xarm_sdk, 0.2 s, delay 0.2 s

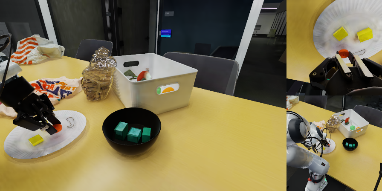R 336 71 43, 27 -35 -90, 77 64 -2, 35. Camera 170 -333 332, 78 42 -47, 48 -88 1
arm.set_servo_cartesian([336.0, 70.7, 42.5, -179.0, 26.0, 129.9])
arm.set_gripper_position(345)

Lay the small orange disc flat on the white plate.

arm.set_servo_cartesian([342.0, 81.8, 21.9, -179.9, 24.4, 130.4])
arm.set_gripper_position(0)
